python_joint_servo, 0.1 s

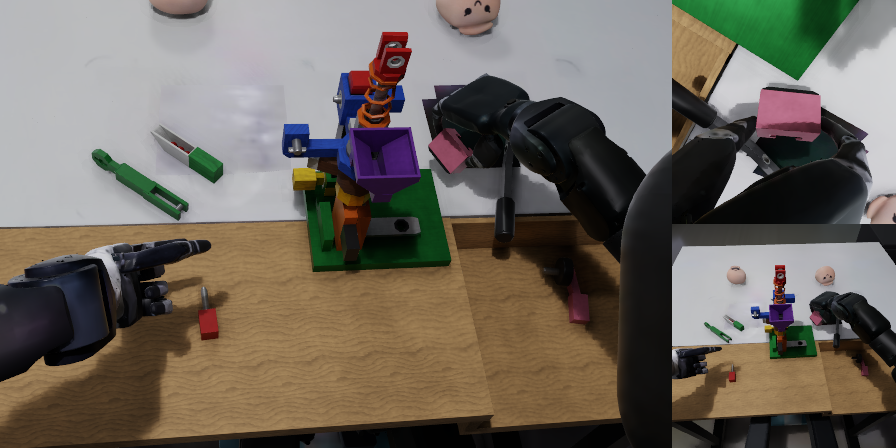R joints -59 -19 37 33 -53 0 40, 610 -118 76, 15 -9 -98, 81 59 7, 49, tips -3 88 170, -5 154 186, -16 93 120, -33 96 122, -55 97 120. L joints -65 74 -81 -31 -129 4 52, 417 216 157, 43 -88 -19, 49 41 -77, 45, tips -1 105 160, -1 173 167, 8 104 106, 27 105 107, 46 109 110. Camera 3 195 849, 53 -16 -83, -9 -99 13
right.servo_j([-1.027, -0.323, 0.643, 0.569, -0.919, -0.006, 0.694])
right.gripper.move(0.049)
right.move_thumb(-0.003, 0.088, 0.170)
right.move_index(-0.005, 0.154, 0.186)
right.move_middle(-0.016, 0.093, 0.120)
right.move_ring(-0.033, 0.096, 0.122)
right.move_little(-0.055, 0.097, 0.120)
left.servo_j([-1.134, 1.292, -1.406, -0.537, -2.252, 0.063, 0.907])
left.gripper.move(0.045)
left.move_thumb(-0.001, 0.105, 0.160)
left.move_index(-0.001, 0.173, 0.167)
left.move_middle(0.008, 0.104, 0.106)
left.move_ring(0.027, 0.105, 0.107)
left.move_little(0.046, 0.109, 0.110)

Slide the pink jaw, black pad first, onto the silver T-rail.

right.servo_j([-0.967, -0.341, 0.555, 0.482, -0.835, 0.069, 0.743])
right.gripper.move(0.000)
left.gripper.move(0.051)
left.move_thumb(-0.001, 0.106, 0.159)
